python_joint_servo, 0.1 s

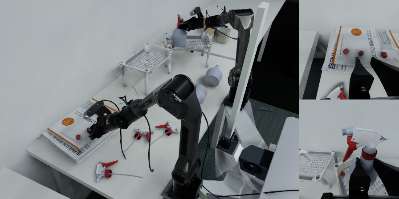R joints -49 108 -73 -87 -52 63, 435 -548 236, 95 8 -29, 8 -100 0, 35. L joints -1 94 -39 0 -10 -3, 398 281 109, 76 1 -64, 1 -100 -1, 34. Camera -174 795 834, 41 -67 -62, -85 -52 0
right.servo_j([-0.863, 1.891, -1.273, -1.524, -0.914, 1.097])
right.gripper.move(0.035)
left.servo_j([-0.022, 1.643, -0.689, 0.008, -0.176, -0.059])
left.gripper.move(0.034)

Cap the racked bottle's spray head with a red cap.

right.gripper.move(0.020)
left.servo_j([-0.011, 1.626, -0.686, 0.026, -0.212, -0.070])
